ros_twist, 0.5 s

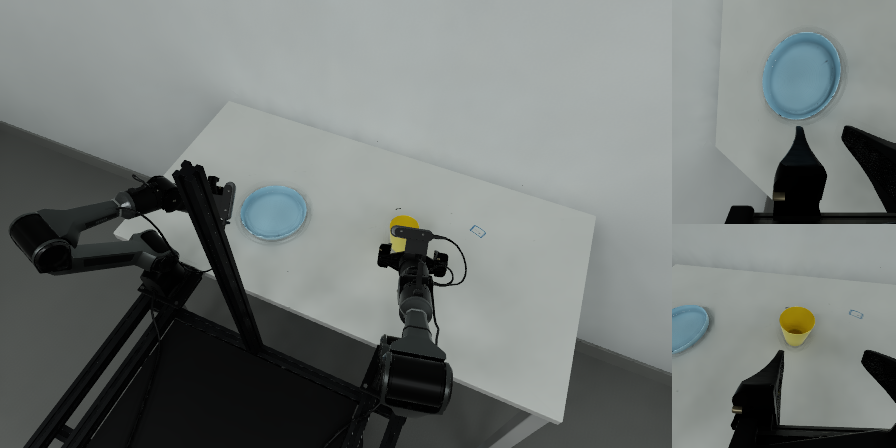R 246 -239 129, 77 17 -62, 22 -97 0, 100. L 186 236 106, 54 -17 -83, -84 -22 -50, 51. Camera -368 -322 1069, 53 24 -81, 41 -91 0

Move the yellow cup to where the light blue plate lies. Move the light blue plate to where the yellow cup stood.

right_twist: {linear: {x: 0.024, y: 0.033, z: -0.038}, angular: {x: -0.02, y: 0.10, z: 0.09}}
right_gripper: {position: 0.100}
left_twist: {linear: {x: 0.004, y: -0.023, z: -0.030}, angular: {x: 0.26, y: 0.16, z: -0.42}}
left_gripper: {position: 0.037}
